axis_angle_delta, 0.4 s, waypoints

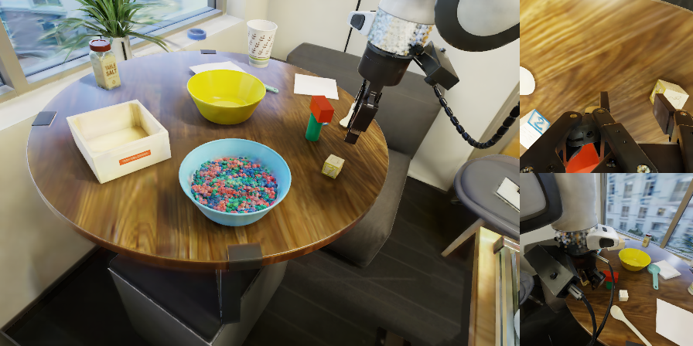R 494 -27 68, 7 4 -100, -24 97 2, 47. Camera 412 518 396, 33 -67 -67, -85 -52 10

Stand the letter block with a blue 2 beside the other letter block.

position: 5.5 -9.4 1.0; rotation: 0.22 -0.37 0.90 33.6; gripper: 5.4
